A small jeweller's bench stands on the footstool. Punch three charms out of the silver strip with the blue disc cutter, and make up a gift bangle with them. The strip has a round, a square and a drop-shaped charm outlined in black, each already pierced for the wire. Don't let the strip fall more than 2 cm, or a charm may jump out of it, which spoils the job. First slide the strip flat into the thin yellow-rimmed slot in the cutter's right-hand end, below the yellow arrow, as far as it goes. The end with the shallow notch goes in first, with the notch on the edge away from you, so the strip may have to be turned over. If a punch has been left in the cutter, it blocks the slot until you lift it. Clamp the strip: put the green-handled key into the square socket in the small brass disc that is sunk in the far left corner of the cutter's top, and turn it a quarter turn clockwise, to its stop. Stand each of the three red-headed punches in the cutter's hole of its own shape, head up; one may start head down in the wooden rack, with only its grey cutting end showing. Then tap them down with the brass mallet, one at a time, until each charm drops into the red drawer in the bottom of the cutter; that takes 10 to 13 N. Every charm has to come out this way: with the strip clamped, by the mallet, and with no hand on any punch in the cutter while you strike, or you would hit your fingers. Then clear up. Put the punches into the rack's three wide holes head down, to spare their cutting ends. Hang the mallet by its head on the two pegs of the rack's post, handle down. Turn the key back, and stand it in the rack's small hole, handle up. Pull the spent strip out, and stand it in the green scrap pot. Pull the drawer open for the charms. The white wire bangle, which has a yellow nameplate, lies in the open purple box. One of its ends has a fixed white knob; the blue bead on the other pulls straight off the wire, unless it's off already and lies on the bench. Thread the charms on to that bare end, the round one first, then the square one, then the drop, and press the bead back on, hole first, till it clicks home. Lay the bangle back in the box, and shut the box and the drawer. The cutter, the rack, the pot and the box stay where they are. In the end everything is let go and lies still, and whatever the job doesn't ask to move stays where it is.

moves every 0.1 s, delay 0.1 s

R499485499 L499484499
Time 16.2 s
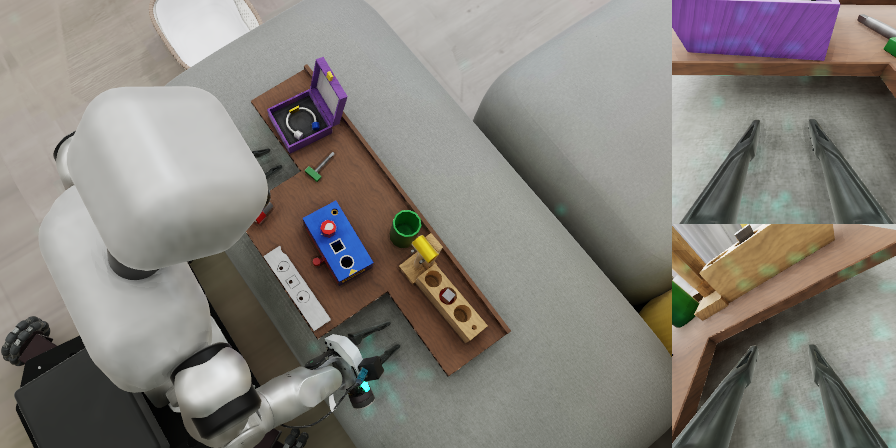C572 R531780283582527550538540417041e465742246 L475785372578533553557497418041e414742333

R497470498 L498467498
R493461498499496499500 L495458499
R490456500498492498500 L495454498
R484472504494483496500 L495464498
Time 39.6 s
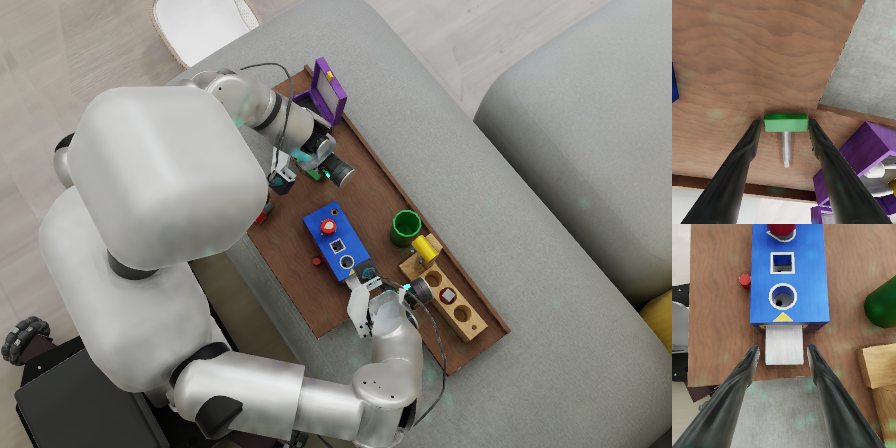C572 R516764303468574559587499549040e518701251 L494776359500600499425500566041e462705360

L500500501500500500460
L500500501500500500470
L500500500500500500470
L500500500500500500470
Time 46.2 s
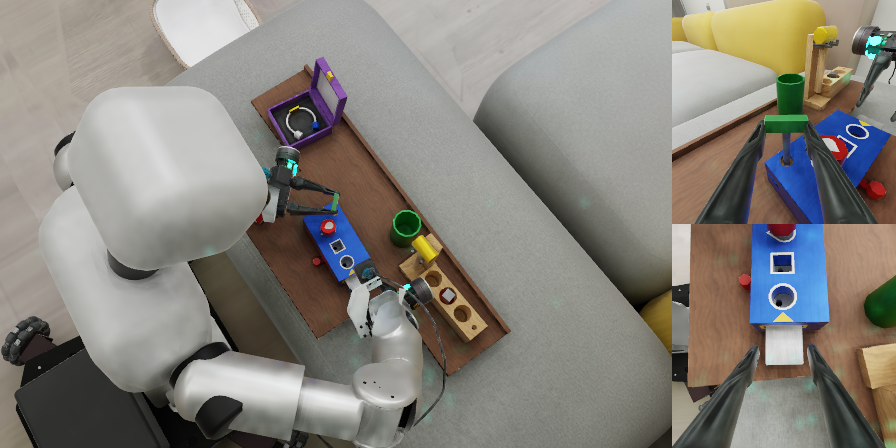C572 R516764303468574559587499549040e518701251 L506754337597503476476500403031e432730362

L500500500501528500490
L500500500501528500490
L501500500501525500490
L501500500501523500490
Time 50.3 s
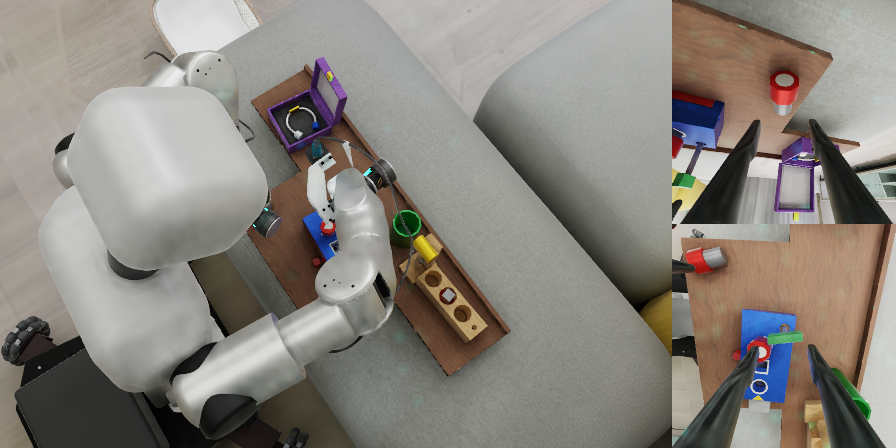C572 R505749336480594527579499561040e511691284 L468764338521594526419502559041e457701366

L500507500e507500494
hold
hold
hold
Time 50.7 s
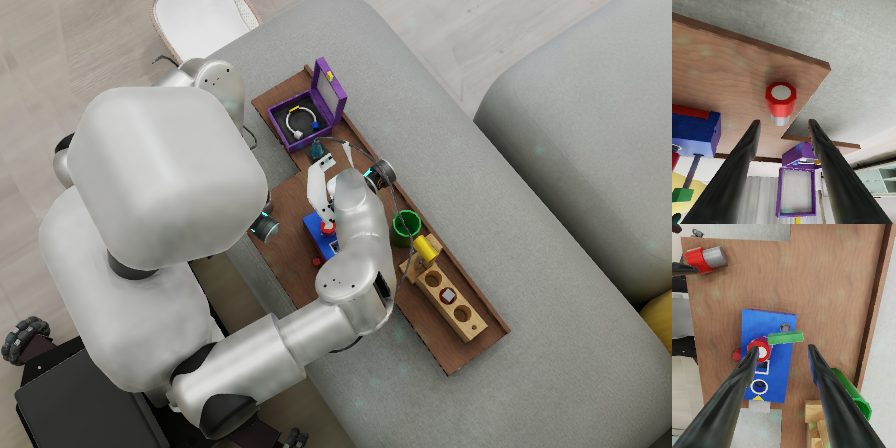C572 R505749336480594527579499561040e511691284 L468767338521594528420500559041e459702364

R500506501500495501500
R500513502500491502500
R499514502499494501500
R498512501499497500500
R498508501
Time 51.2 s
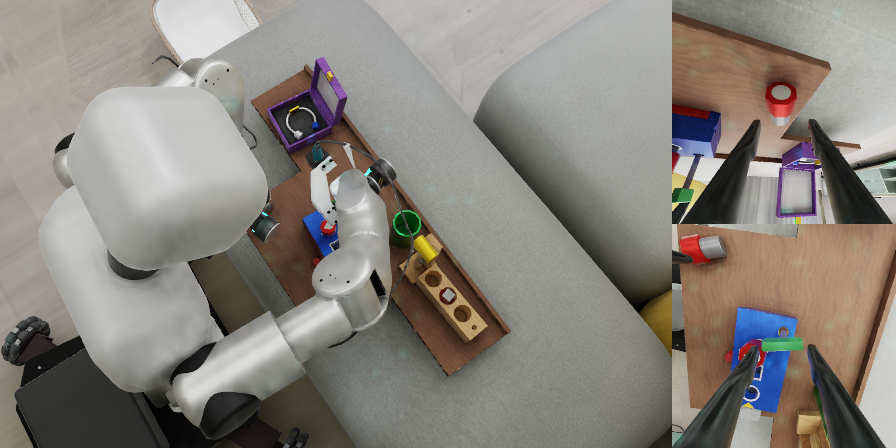C572 R505754336477594525574500567040e509695286 L468767338521594528420500560041e459702364

R499505501
R500502500
hold
R499500500500500501460
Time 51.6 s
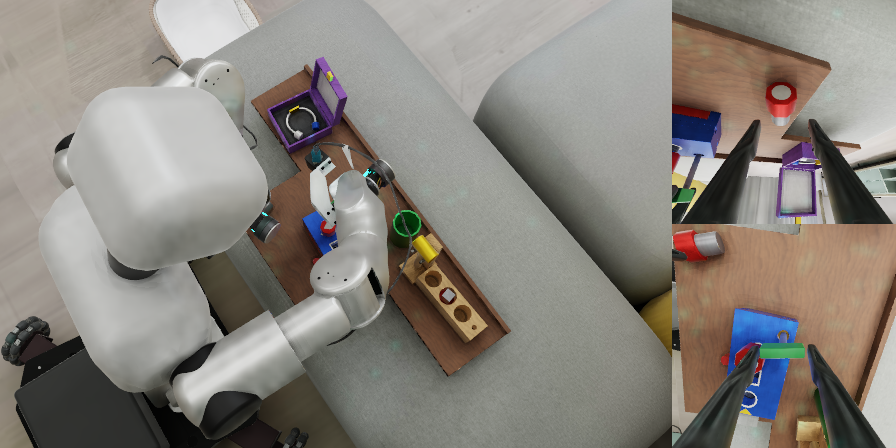C572 R505756337477594525573500568040e509696287 L468767338521594528420500560041e459702364

R499500500500500501460
R500500500500500500469
R500500500500500500469
R499500500500500500469
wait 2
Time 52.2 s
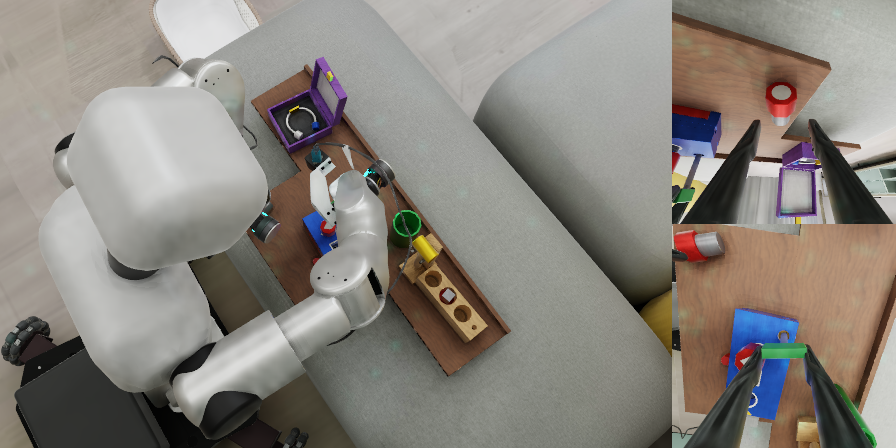C572 R505756337476594525573500568031e509696286 L468767338521594528420500560041e459702364

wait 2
R500500500501508500490
R500500500501516500490
R500500499500522500490
R500500499500527500490
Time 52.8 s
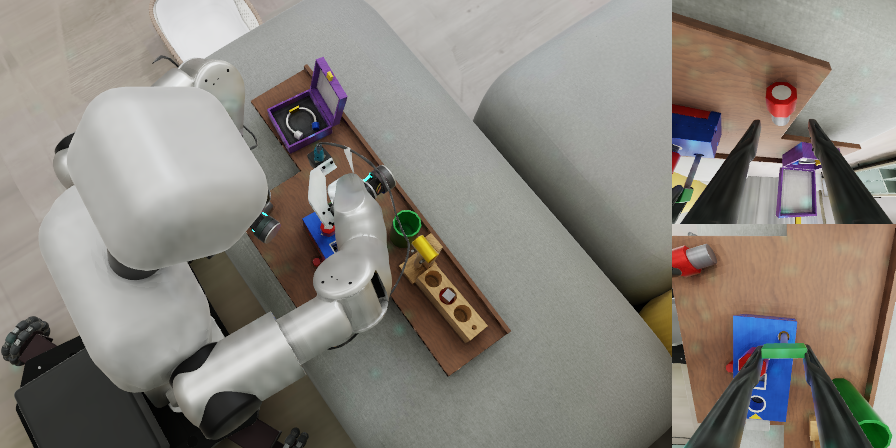C572 R504756337481594529584500554031e510696285 L468767338521594528420500560041e459702364

R500500499500528500490
R500500499500527500490
R500500499500525500490
R500500499500523500490e502508496
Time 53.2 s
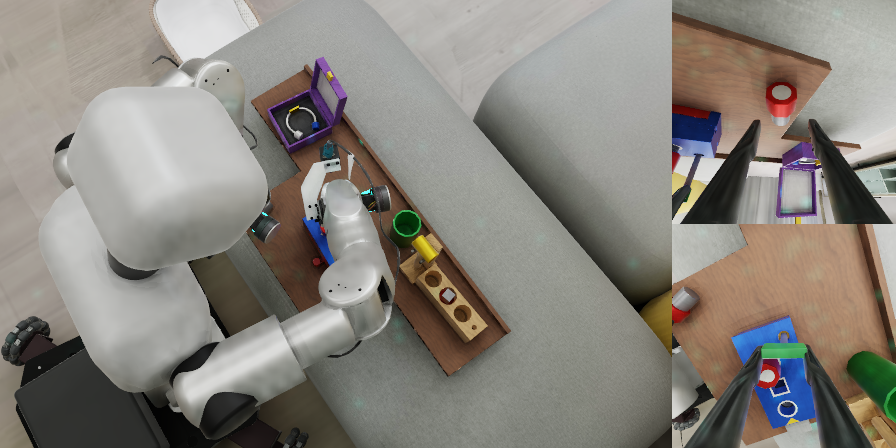C572 R505756337495594535599500515031e511696283 L468767338521594528420500560041e459702364

R500500500500517500490e501508497
R499500500500512501490
R499500500500506500490
hold
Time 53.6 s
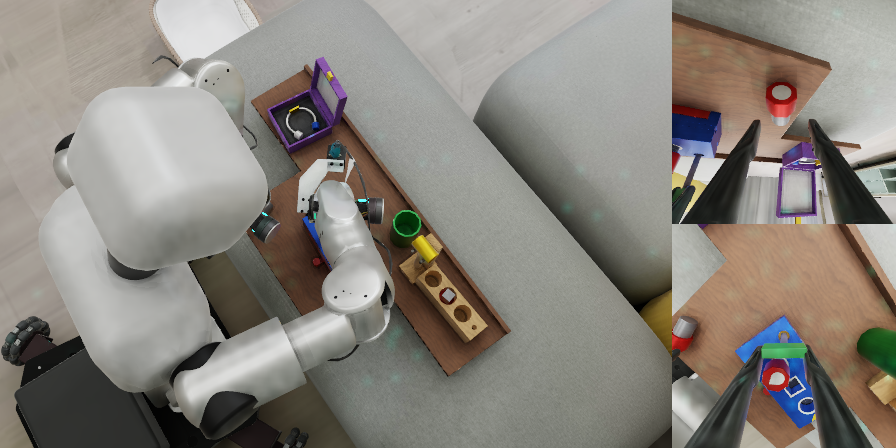C572 R505756337503594535600500491031e512698282 L468767338521594528420500560041e459702364

hold
hold
R500500500500503500490
R500500500500506500490
R500500500500507500490
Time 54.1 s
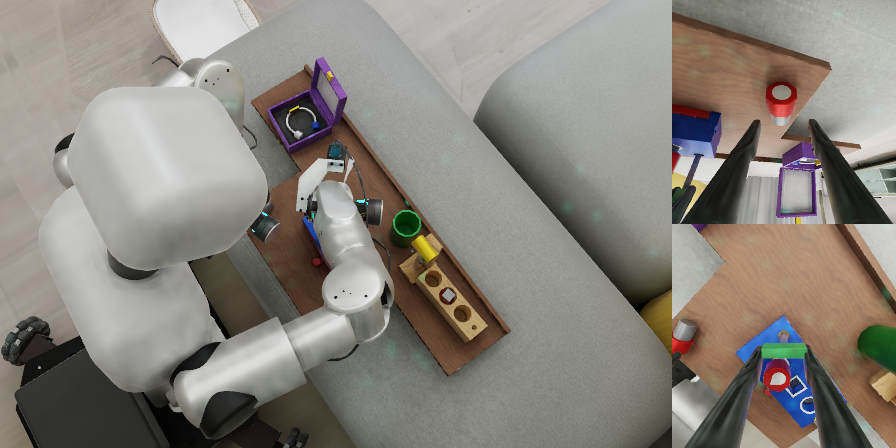C572 R505756337505594535599500488031e512698282 L468767338521594528420500560041e459702364

R500500500500507500490
R500500500500507500490
R500500500500500500490
R500500500500500500490
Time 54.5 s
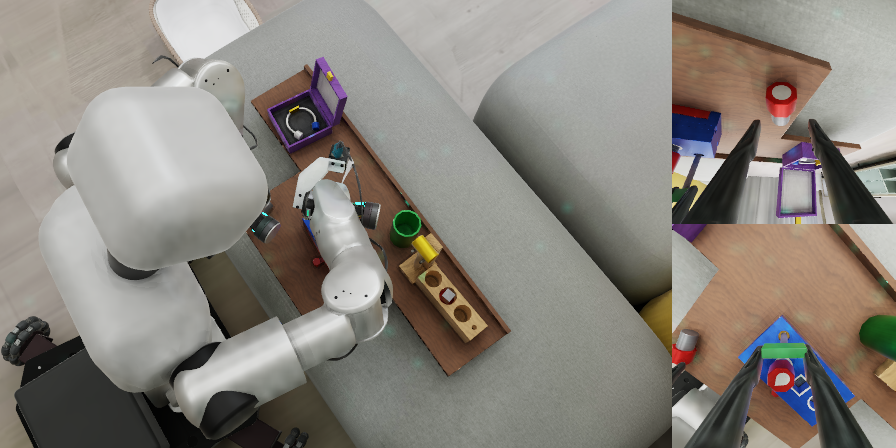C572 R505756337508594534598499480031e511699283 L468767338521594528420500560041e459702364

hold
hold
hold
hold
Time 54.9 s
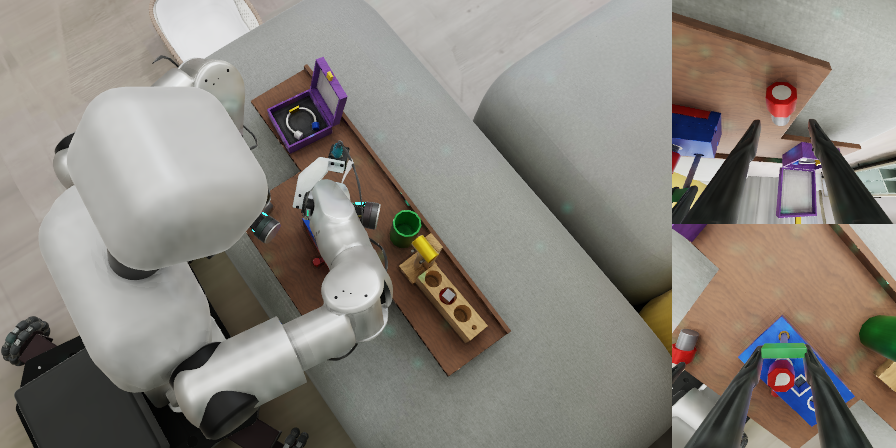C572 R505756337508594534598499479031e511699282 L468767338521594528420500560041e459702364

R500500500500492500490 L501507500499502500500
R500500500500485500490 L503515500499504500500
R500500500500485500490 L501516501500503501500
R500500500500487500490 L500514501501502501500
R500500500500493500514 L499510501
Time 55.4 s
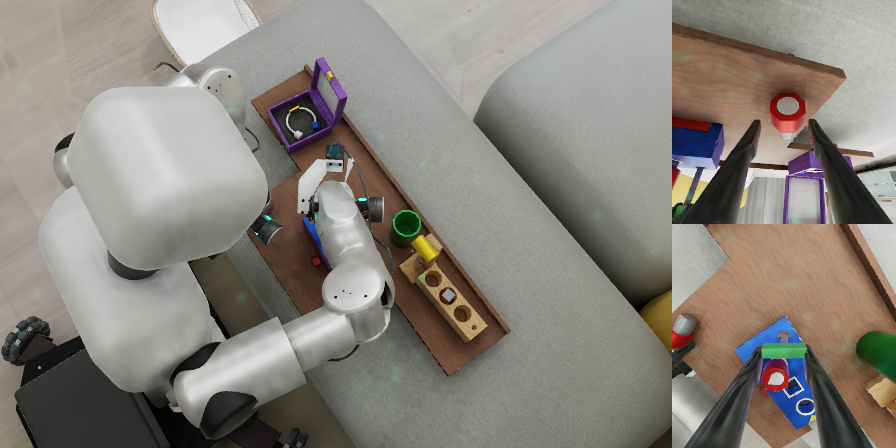C572 R504756337501593535600500498031e512698282 L470772338523594526422501563041e459705363

R501500500500499500510 L499507500
R501500500500500500508 L499504500
L498502500
R500491499 L498501500500500501460
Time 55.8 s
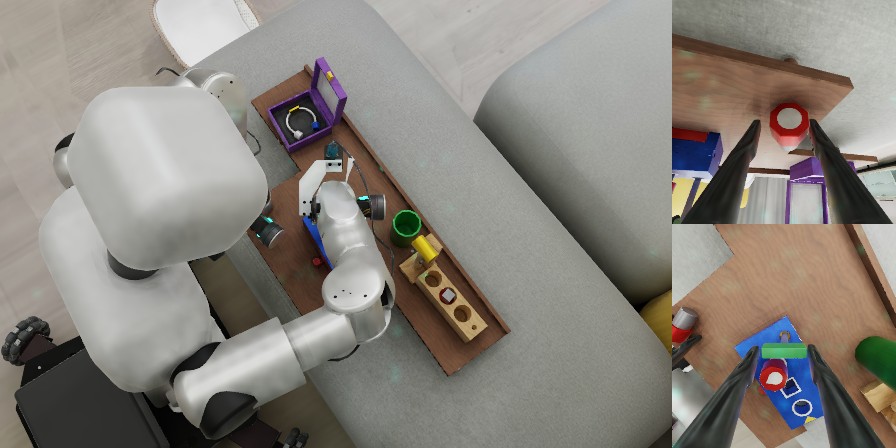C572 R504756337500593535600500501039e512697282 L470774338523594526423501563041e459706362

R500482497 L498501500500500501460
R501481498 L499500500500500501475
R501484498 L499500500500500501476
R500491499 L499500500500500500476
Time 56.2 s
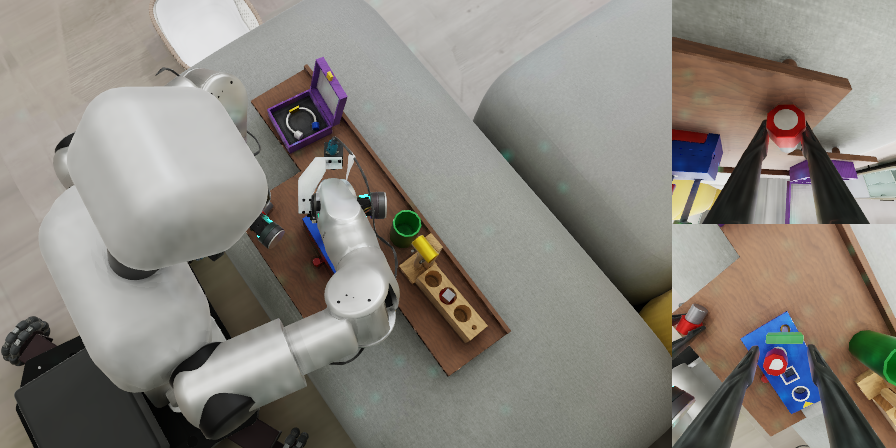C572 R504750335500594535600500501039e513694280 L470774338522594526423500564026e459706362

R501497501
hold
hold
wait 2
R508498486504505498488 L500490500499499500490
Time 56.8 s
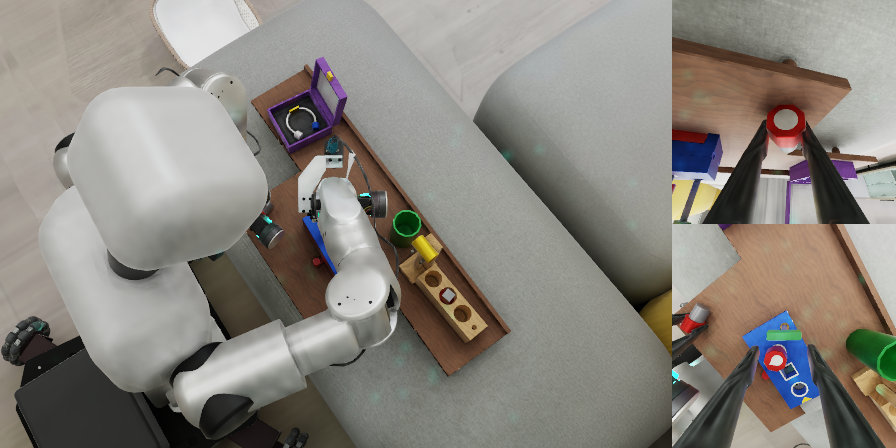C572 R505749335500594535600500501039e514693278 L470774338522594526423500564026e459706363

R515497473507511497488 L501480500498499500490
R523498460510516496493 L511476496489492494490
R527498453512518495500 L517477491481484490490
R532502453512519496500 L519479491479482490490
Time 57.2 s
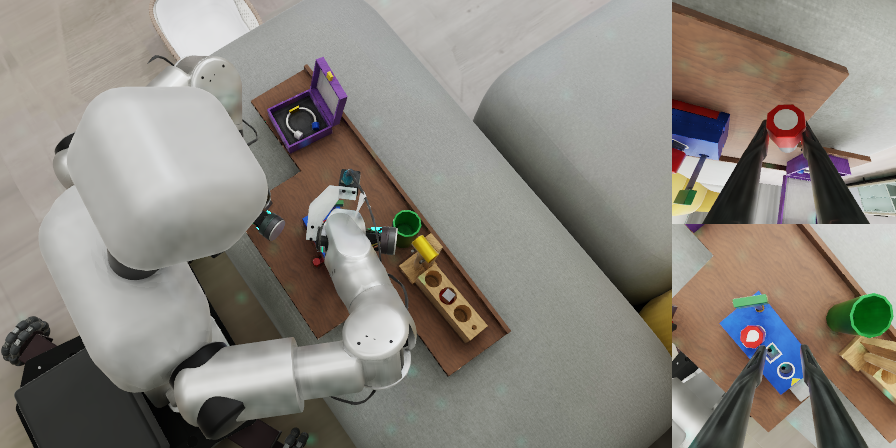C572 R512747323512588546598495482028e518692265 L471767336524596517418511556026e457701366

R536504457513519496500 L518482491478482490490
R542508462512519496500 L518483490478482489490
R545511467511518496500 L518483490478482490490
R548514471510518496500 L518484490478482490490
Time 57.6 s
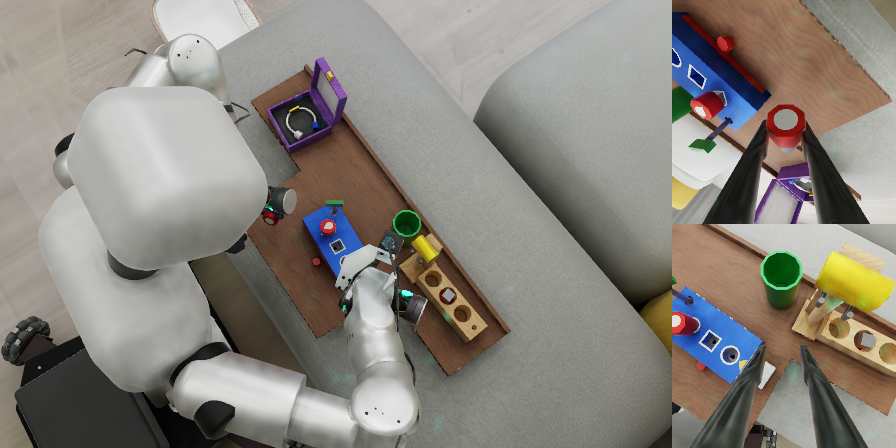C572 R529749306532576557589496455028e517695245 L479759332537593493410537523026e450699371

R549515473510517496500e493517485 L518484490478482490490
R540514480508514497500e495517492 L517486490477482490490
R531515484506511498500 L517488491478482490490
R517513495504505499500 L517491491478482491490
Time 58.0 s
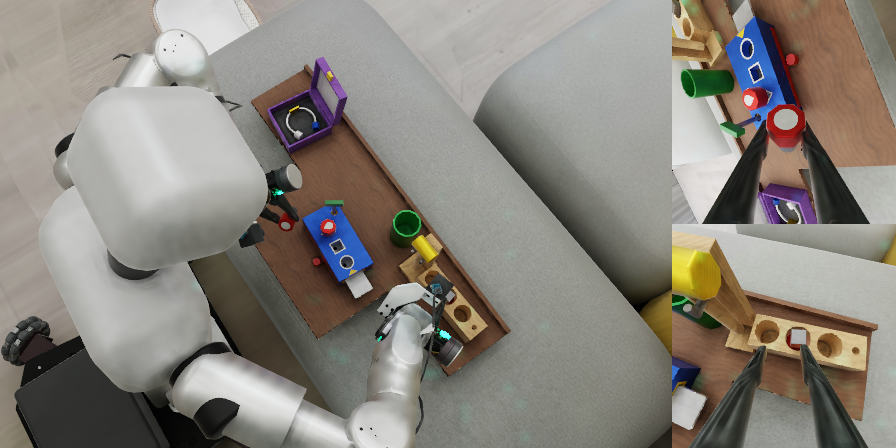C572 R548754297550565557576499435028e515701240 L486753327554580475416552483026e445702373

R506512501 L517493491478481490490e492521498
R501506503 L517495492478481490490e493524496
R500502501 L517497492477482491490
L517499490478483491490
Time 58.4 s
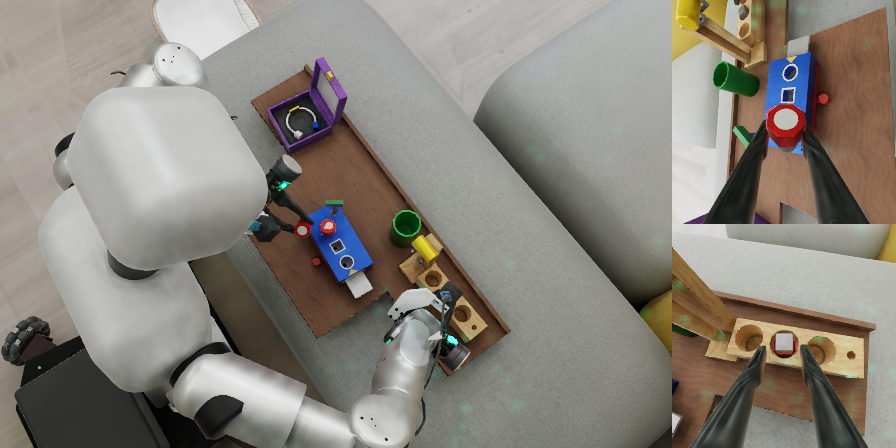C572 R551758296551564557575499433028e515704242 L494750323573561469434550444026e442711372

L517500490478482490490
L517502490478482490490
L516503491478483491490e491536477
L516503491477482491490e488538471
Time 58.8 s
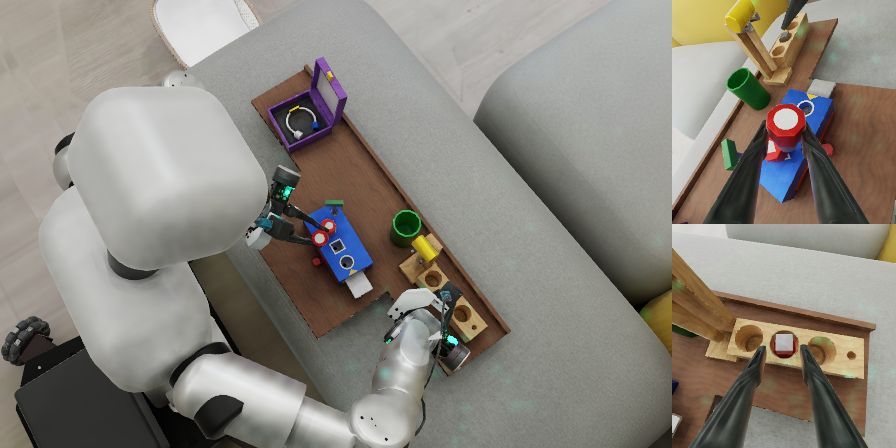C572 R551758296552564557575500433028e515704242 L501750319589539474460534415026e441722365

L516505491477481491490
L516505491477482491490
L516504492477482491490
L512510494484487494490e490521460
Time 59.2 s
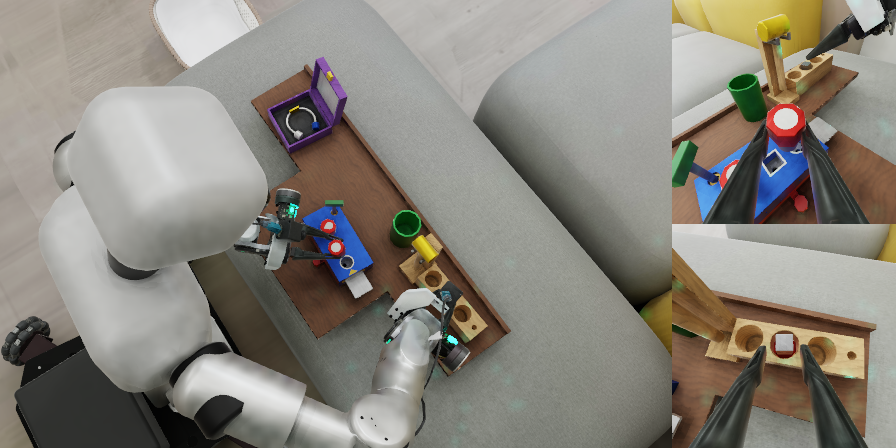C572 R551758296551564557575500433028e515704242 L508751316598519490489505401026e438735352

L507516496491493497490e489515466
L502512500496496499490
L501504501
L501501502
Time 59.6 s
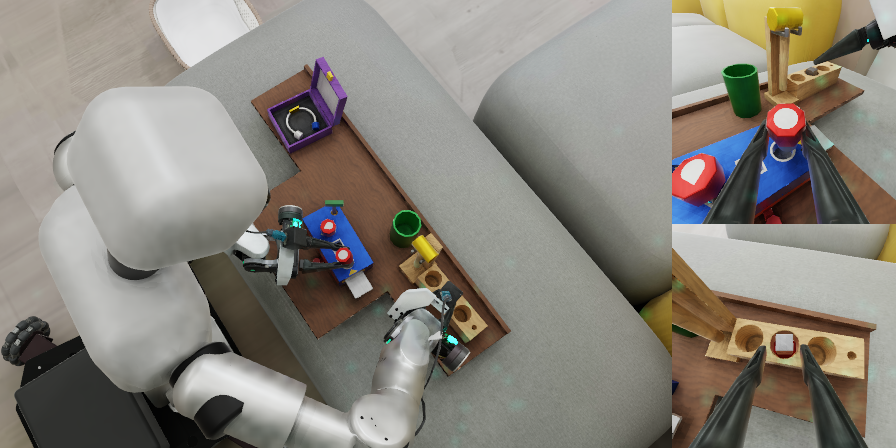C572 R551758296551564557575500433028e515704242 L510756314599514497498494400026e435741341

L501501501e495503492
Le495503492
L500501502
L501500502
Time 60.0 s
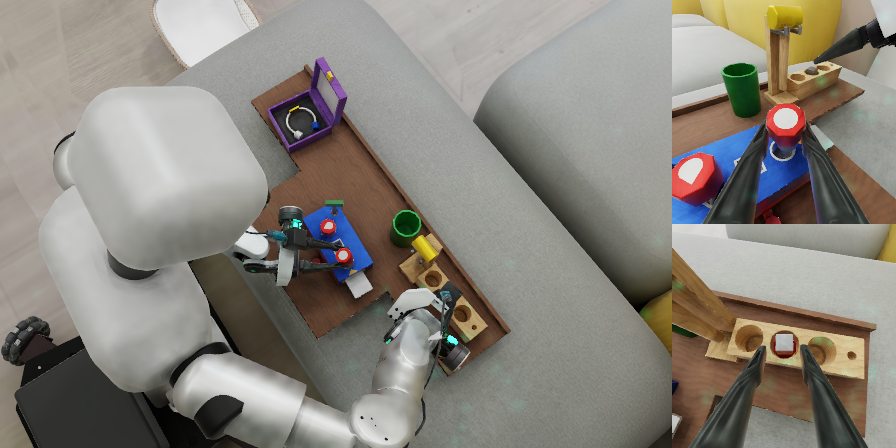C572 R551758296551564557575500433028e515704242 L511756314599513497498494400026e434741339

hold
hold
hold
hold
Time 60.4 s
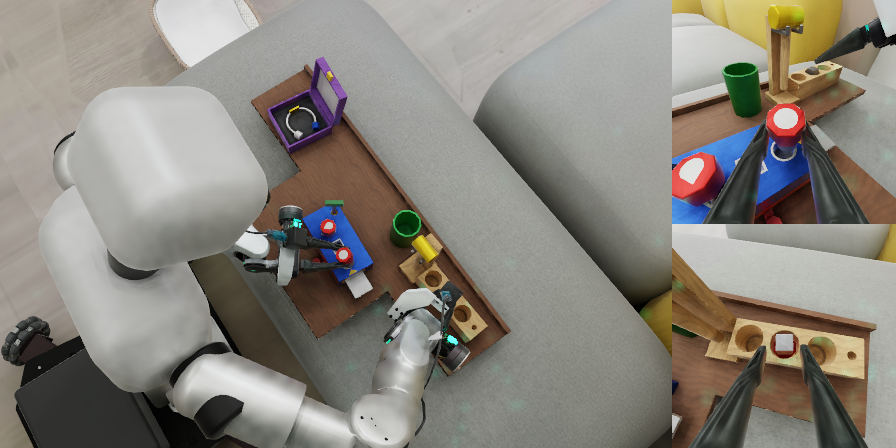C572 R551758296551564557575500433028e515704242 L511757314599513498498494400026e434741339

hold
L500501500500500501508
L500502500
L500502500500500502500
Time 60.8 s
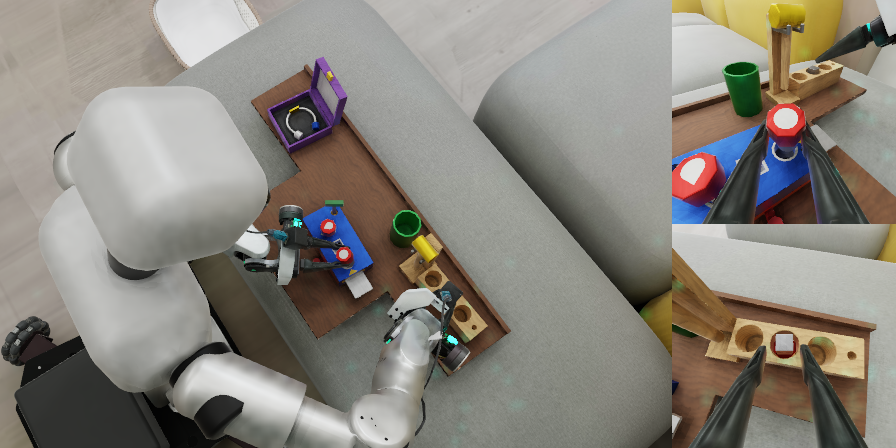C572 R551758296551564557575500433028e515704242 L511757315599514498499494400026e434742339

L501503500
L500503500e495503492
L498503501e493503491
L496505501
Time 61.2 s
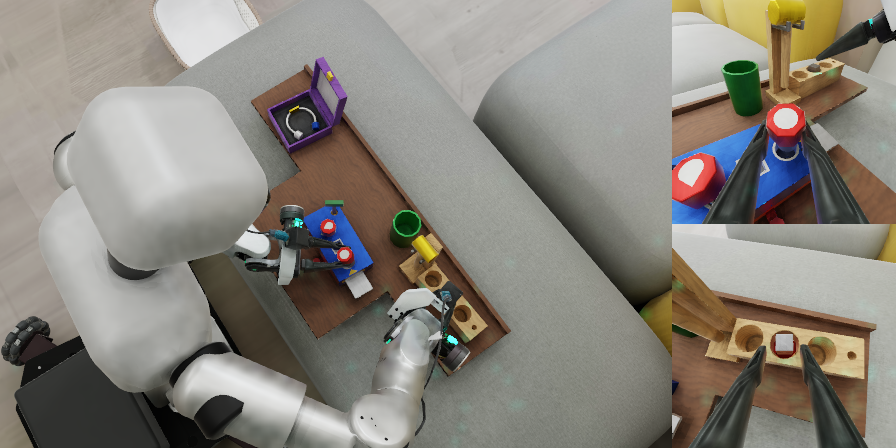C572 R551758296551564557575500433028e515704242 L511758315599515498498495400026e433742338

L497505501
L501505500503499510500
L504505498505500518500
L504501498504501514500
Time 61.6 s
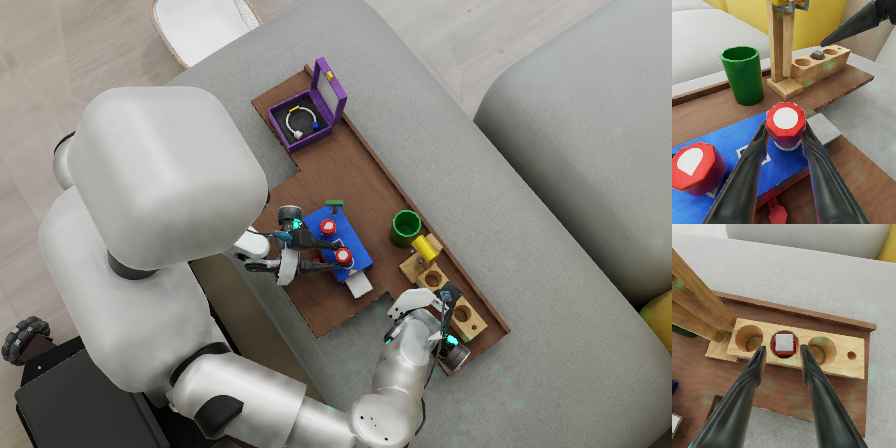C572 R551758296551564557575500433028e515704242 L511760315597526499500497400026e433742337

L503500499503500510500e503500494
L502499499502500505500e499502492
hold
hold
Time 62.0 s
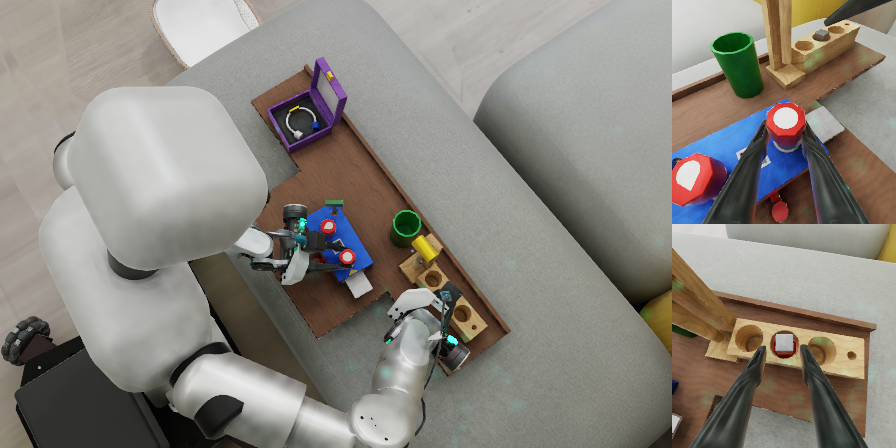C572 R551758296551564557575500433028e515704242 L512761314593538500500501400026e435742336

hold
R502507502499500501500 L500501500499500499490
R503514504 L500502500
R503515505499501501500 L500503500
R503513504 L500503500
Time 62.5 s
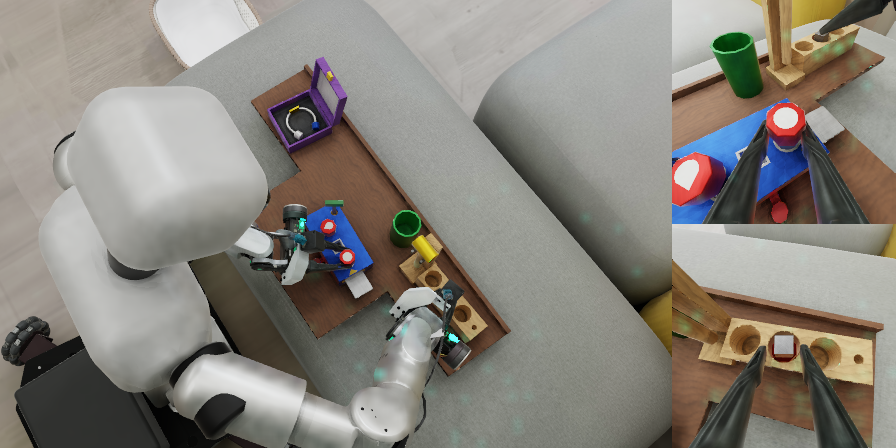C572 R552762297551565556574500433028e515706244 L512761314593537500500500400026e435742336

R502508503 L500502500500500501514
R501506502 L500501500500500501512
R501503501 L500500500500500500507e497501494
Le497501494
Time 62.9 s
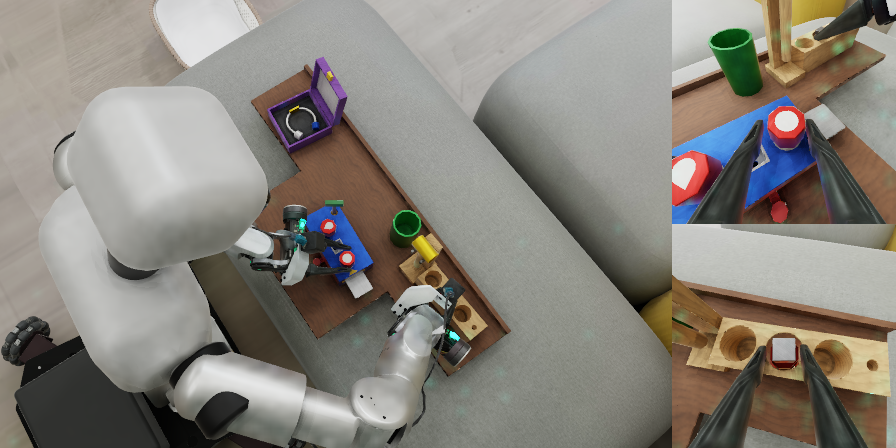C572 R553765299551565556574500433028e515709247 L512761315593537500499501400036e434742336

R500500500500500500472 L493493499
R500500500500500500472 L488483499
R500500500500500500484 L488483500
R500500500500500500484 L490486501
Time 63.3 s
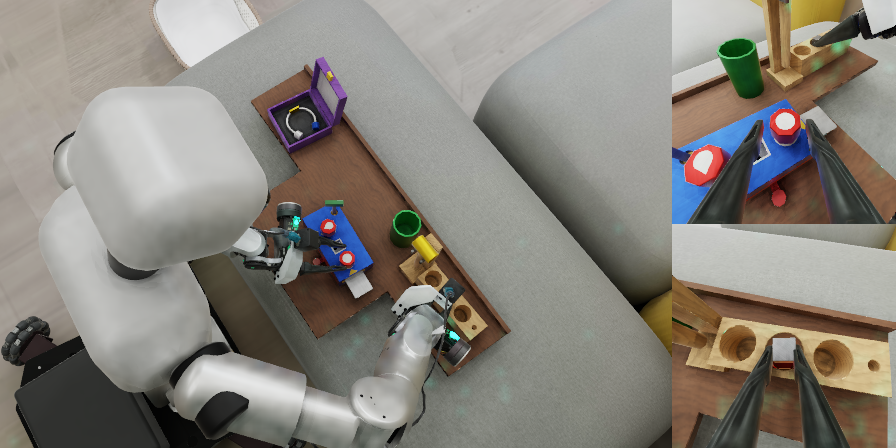C572 R553765299551565556574500433016e515709247 L509757314593537500500500400036e432742336

R500500500500500500484 L494493501e492502495
Le494502492
hold
hold
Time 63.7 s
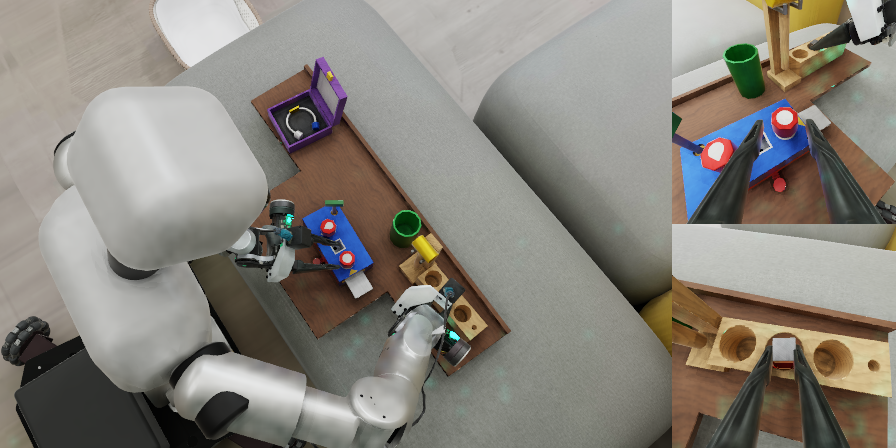C572 R553765299551565556574500433016e515709247 L507754314593537499499500400036e429743336

hold
R500495500 L490496510499506495505
R500490500 L479492519497513490505
R500485500 L468492529497518486500
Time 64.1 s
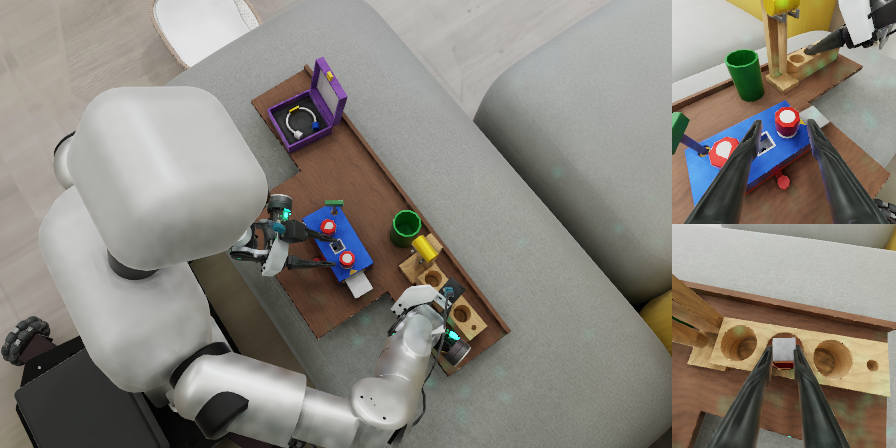C572 R553764298551566556574500433016e515708247 L504753316595532492492498400040e425741340

R500483500 L463489533496522484500
R501482500 L461490535497522484500
R501481500 L461489535497522483500
R491478503504500504490 L465491531497520486500
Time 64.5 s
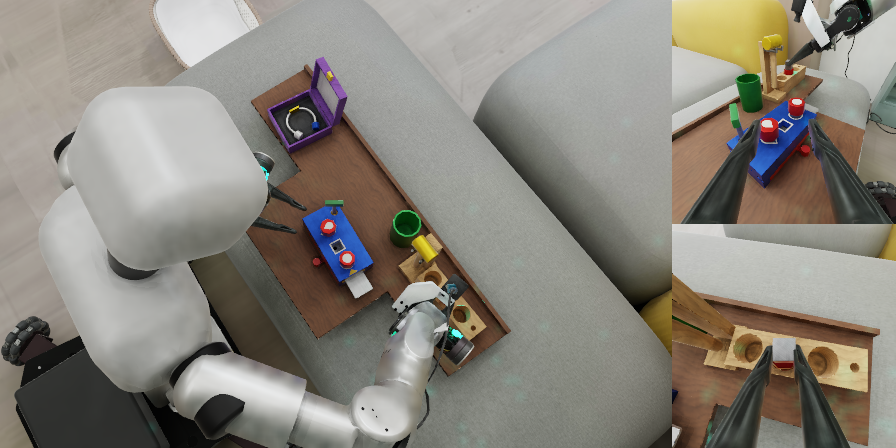C572 R553757298551566556574500433016e516704244 L488747329591505458459497409041e411733356

R482476505508500508490 L469492528497518487500
R468482508513499514490 L487496513499510493500
R457488511517498519490 L506499499
R452491511517498521490 L506498495
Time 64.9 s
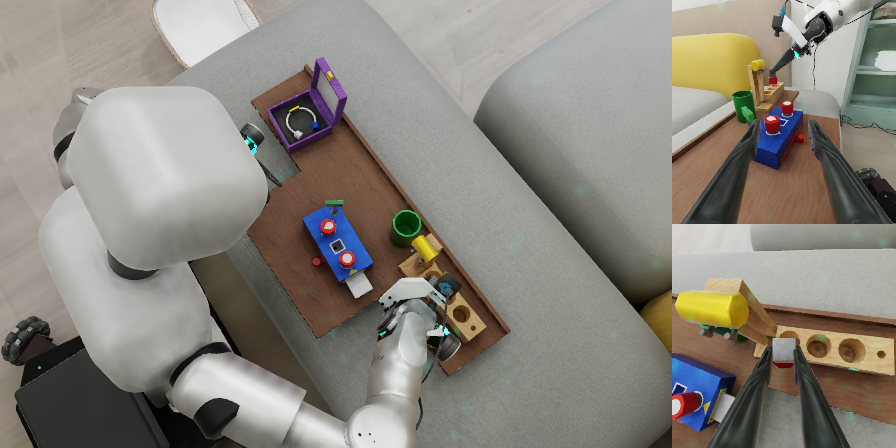C572 R542749302539564566573523435016e515701238 L479744337581491441441501419041e408726363

R452490510517499521490 L501499498
R454491511518498521490
R456493513518498521490
R460495516518498522490
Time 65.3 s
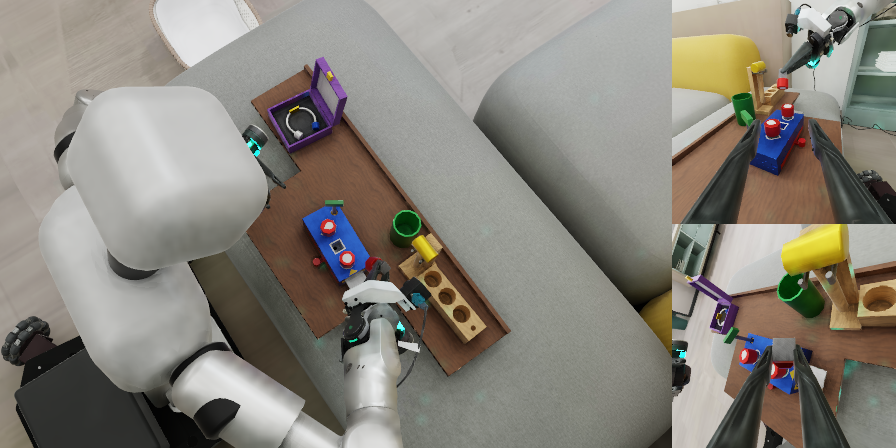C572 R522745307518552583560561448016e512703234 L480744337580490441441502419041e409726363

R462496518518498522490e496520504
R465498520517498521490e496525508
R466500521518498522490
R470501522518499522490
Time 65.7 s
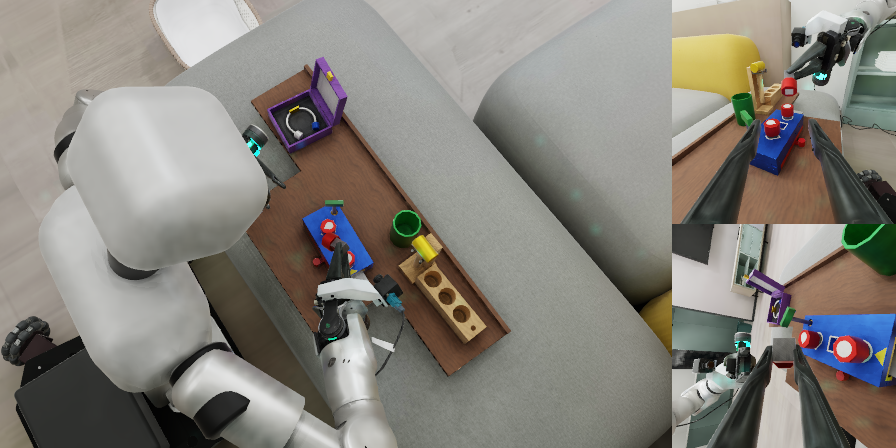C572 R507743315502530595536589471016e511711237 L480744337580490441441502419041e409726363

R471502523517498522490
R474501522516498520490
R476501520515499518490 Le503497504
R482501515511499513490 Le503497504
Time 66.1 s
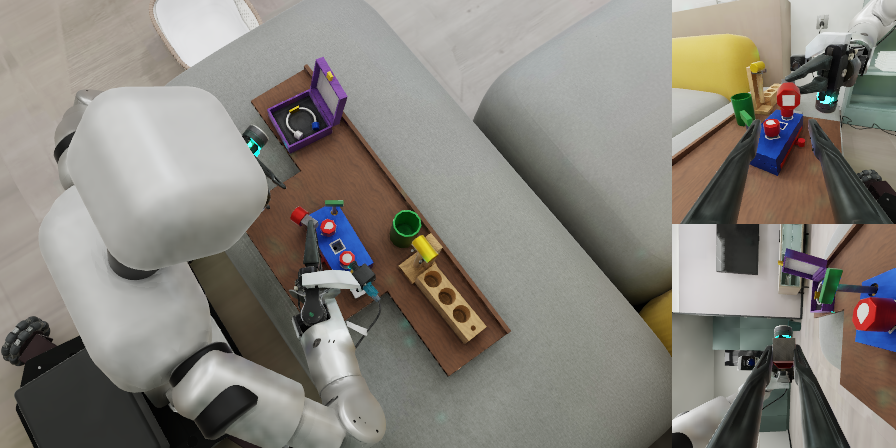C572 R495743324494504600507600497016e508722245 L480744336580490441441501419041e409726363

R488501511507499509490
R495501505504500505490
R498500501e495505499
hold
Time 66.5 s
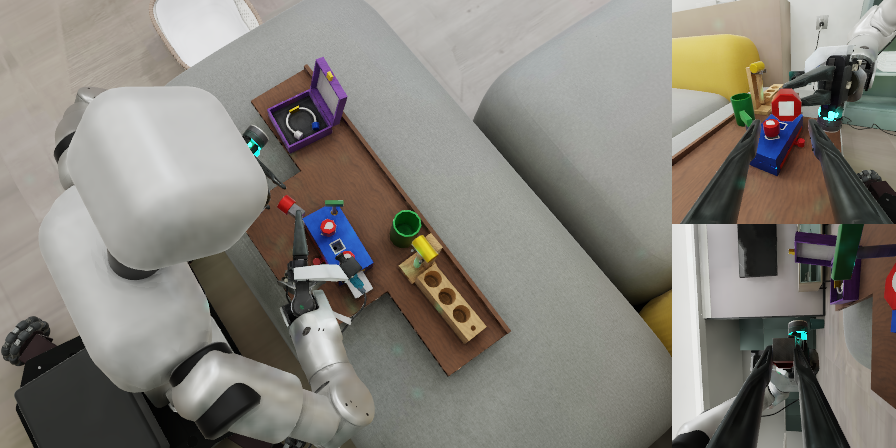C572 R491744328494494600495600506016e505727249 L480744336580490441441502419041e409726363

hold
hold
hold
L505499496500500499500
